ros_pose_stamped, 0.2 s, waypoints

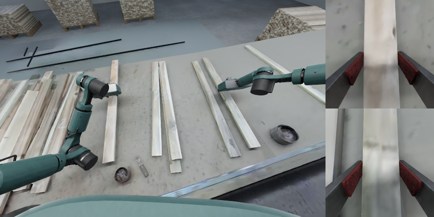R 761 -359 27, 47 7 -88, 15 -99 0, 49. L 693 354 41, 47 11 -88, 23 -97 1, 49. Base. Head 3 58. Camera 260 3 571, 54 4 -84, 4 -100 -3
right_pose: {position: {x: 0.7607, y: -0.3591, z: 0.0275}, orientation: {x: -0.967, y: -0.075, z: -0.244, w: 0.020}}
right_gripper: {position: 0.0487}
left_pose: {position: {x: 0.6926, y: 0.3540, z: 0.0406}, orientation: {x: -0.962, y: -0.115, z: -0.246, w: 0.026}}
left_gripper: {position: 0.0487}
base: {forward: 0.0000, left: 0.0000, turn_left: 0.000}
head: {pan: 0.051, tilt: 1.010}

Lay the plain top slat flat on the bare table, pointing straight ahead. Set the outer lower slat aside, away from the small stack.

right_pose: {position: {x: 0.7620, y: -0.3611, z: 0.0186}, orientation: {x: -0.967, y: -0.075, z: -0.244, w: 0.020}}
right_gripper: {position: 0.0047}
left_pose: {position: {x: 0.6881, y: 0.3665, z: 0.0291}, orientation: {x: -0.961, y: -0.119, z: -0.247, w: 0.027}}
left_gripper: {position: 0.0047}
base: {forward: -0.0002, left: 0.0000, turn_left: 0.000}
head: {pan: 0.051, tilt: 1.009}
